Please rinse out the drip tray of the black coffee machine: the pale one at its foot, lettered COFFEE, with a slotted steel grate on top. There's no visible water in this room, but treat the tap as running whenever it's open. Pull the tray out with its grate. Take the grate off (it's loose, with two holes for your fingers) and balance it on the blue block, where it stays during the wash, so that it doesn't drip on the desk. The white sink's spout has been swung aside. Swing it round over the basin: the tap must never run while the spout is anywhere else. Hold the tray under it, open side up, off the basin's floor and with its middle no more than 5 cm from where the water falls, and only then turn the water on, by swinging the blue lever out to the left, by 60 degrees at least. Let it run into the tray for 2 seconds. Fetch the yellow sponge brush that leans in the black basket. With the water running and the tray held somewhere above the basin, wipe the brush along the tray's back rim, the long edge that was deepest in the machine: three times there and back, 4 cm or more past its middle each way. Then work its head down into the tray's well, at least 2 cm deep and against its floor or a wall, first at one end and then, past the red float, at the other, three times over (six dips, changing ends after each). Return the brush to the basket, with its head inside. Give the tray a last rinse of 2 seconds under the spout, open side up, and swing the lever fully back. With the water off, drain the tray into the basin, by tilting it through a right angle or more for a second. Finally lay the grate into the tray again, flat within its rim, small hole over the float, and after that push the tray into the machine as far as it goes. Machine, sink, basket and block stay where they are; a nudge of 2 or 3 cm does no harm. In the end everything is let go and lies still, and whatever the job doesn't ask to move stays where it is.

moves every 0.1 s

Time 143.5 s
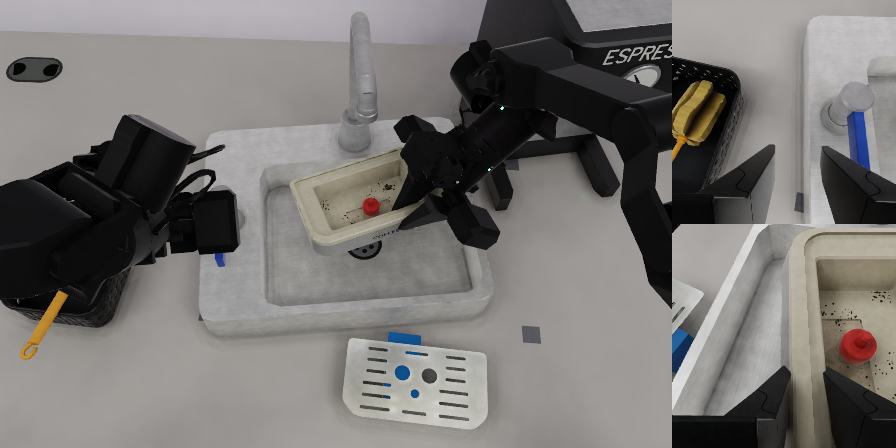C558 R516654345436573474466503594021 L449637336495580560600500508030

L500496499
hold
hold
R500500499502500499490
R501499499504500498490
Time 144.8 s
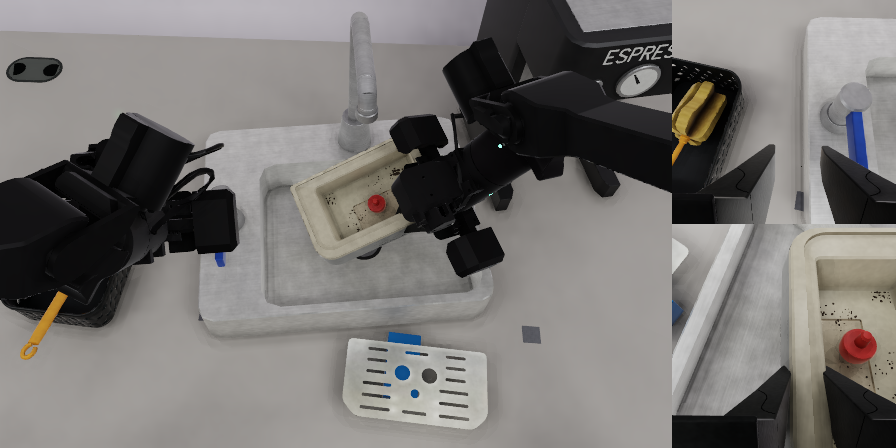C558 R518648341452587509461470587021 L449637336495580560600500507030

R502489495519500492490
R502489496519500493490
R503488497519500493490
R503489496519501493490
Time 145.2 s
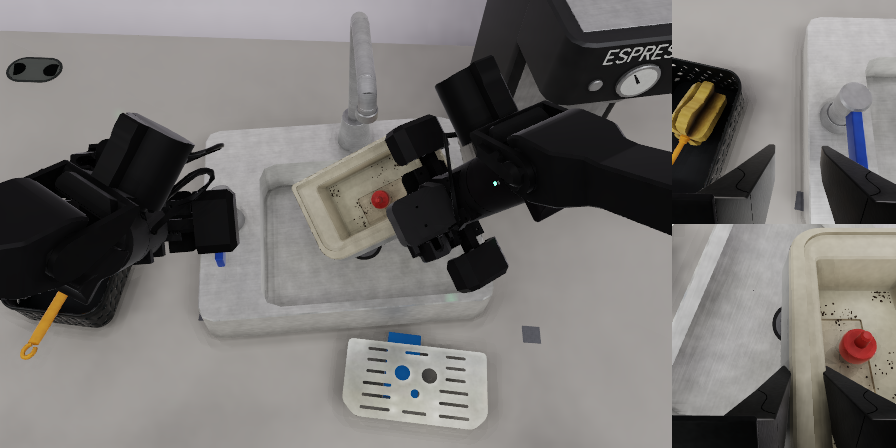C558 R519644340462587531457454577021 L449637336495580560600500507030

R503489496519501493490
R502489496519500493490
R503489497519500492490
R503490497519500492490
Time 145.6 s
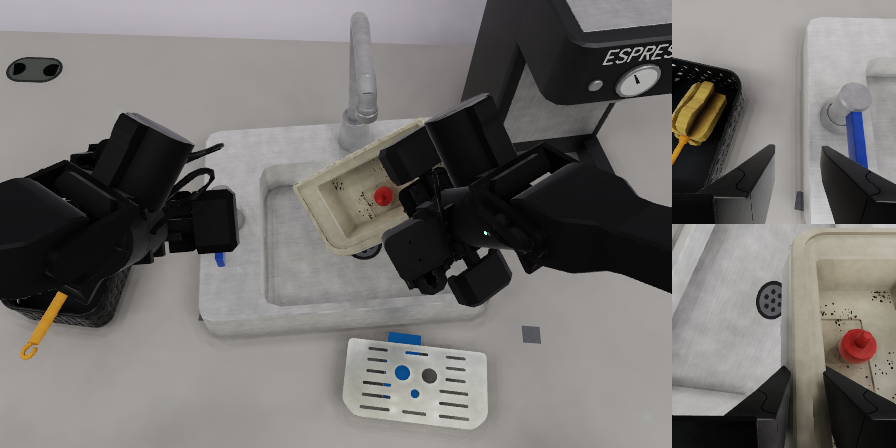C558 R520640338470580552450440563021 L449637336495580560600500507030

R503489497519500492490
R503490497519500493490
R503491497519500493490
R503491497519500493490
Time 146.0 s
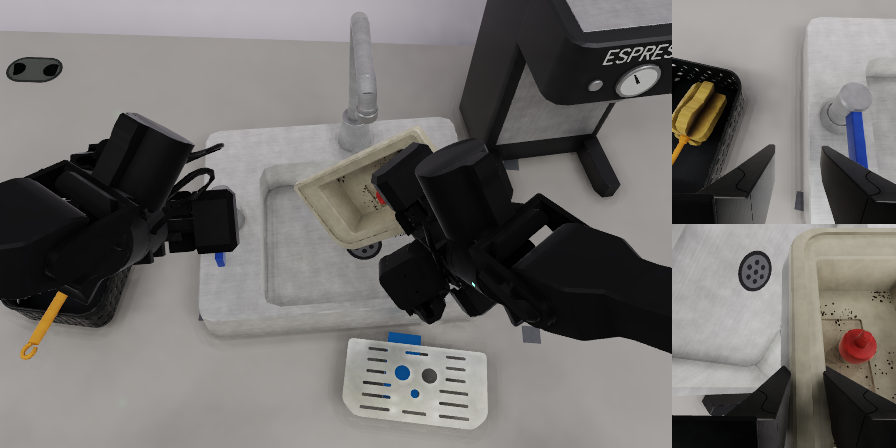C558 R520636337477567571442432545021 L449637336495580560600500507030

R502491498519501493490
R503492499519501493490
R502492501519500493490
R502493502519500492490
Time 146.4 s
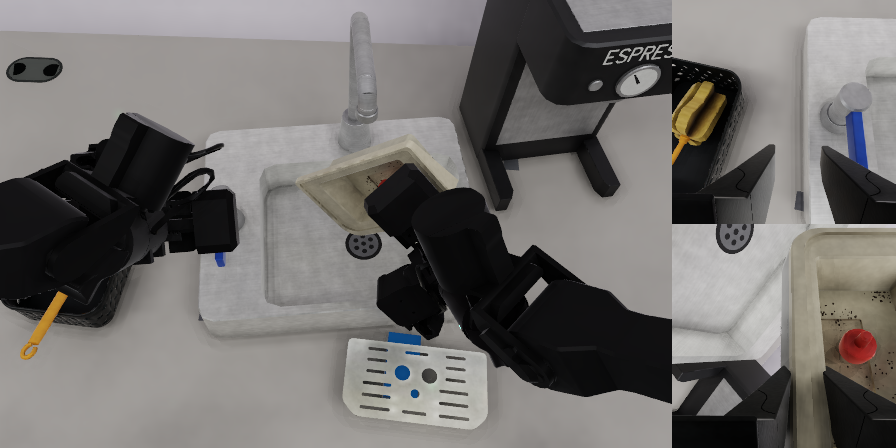C558 R521633337483548586434430527021 L449637336495580560600500507030

R502495502517500493490
R502496501514500494490
R502497501510501497490
R501498500506501498490
